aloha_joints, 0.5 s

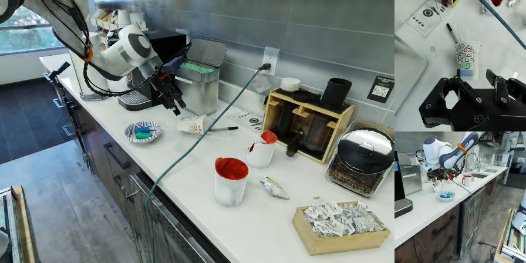R joints 4 25 11 -102 -51 130 -79, 698 73 104, 34 -46 -82, -81 -59 0, 63. Camera 247 -599 512, 53 66 -54, 78 -62 1
[0.071, 0.440, 0.200, -1.787, -0.892, 2.269, -1.375, 0.72]

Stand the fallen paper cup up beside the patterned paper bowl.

[0.066, 0.522, 0.174, -1.778, -0.956, 2.342, -1.346, 0.72]
